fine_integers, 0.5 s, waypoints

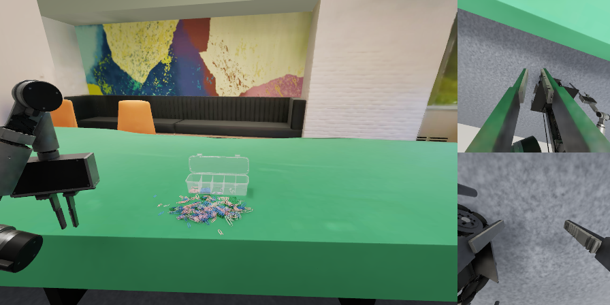R 180 -378 -498, 10 -5 -99, 5 -100 6, 92. L 539 401 139, -1 0 -100, 25 -97 0, 19. Base. Head 0 19. Camera 127 0 467, 95 0 -33, 0 -100 0
17957,-37837,-49775,30820,779,1462,9200,53932,40073,13891,-31145,-4009,222,1950,0,0,0,2,3305

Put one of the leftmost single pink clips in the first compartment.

17937,-37808,-49760,30830,788,1432,9200,53924,40074,13887,-31147,-4003,211,1887,2228,-1134,0,0,3305
